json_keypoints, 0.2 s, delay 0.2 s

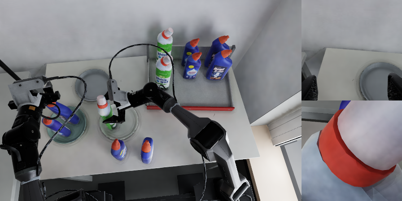R 324 171 174, -12 88 -46, 99 13 -2, 93. L 355 353 346, 87 14 -47, 16 -99 0, 65. Camera 18 12 974, 39 -3 -92, -8 -100 0
{"right": {"points": [339.3, 65.1, 229.3, 268.6, 163.4, 175.4, 380.3, 178.0, 173.4]}, "left": {"points": [249.8, 335.7, 401.9, 361.4, 310.5, 345.9, 347.7, 394.6, 345.6]}}

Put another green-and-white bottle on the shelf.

{"right": {"points": [338.8, 64.7, 232.3, 268.3, 163.5, 178.2, 381.2, 178.0, 177.4]}, "left": {"points": [250.0, 335.8, 401.7, 361.7, 309.9, 345.7, 347.8, 395.3, 345.4]}}
